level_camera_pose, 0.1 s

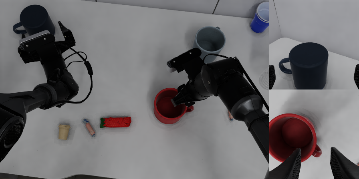R 147 747 248, -11 98 16, 86 1 50, 38. L -261 747 429, -38 25 89, 92 1 39, 100. Camera 874, 0 95 33, 100 0 0
R537687312489598516586501550038 L435687357462525589592501539100

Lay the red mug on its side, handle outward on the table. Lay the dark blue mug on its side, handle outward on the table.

L433687358462526589592500539100
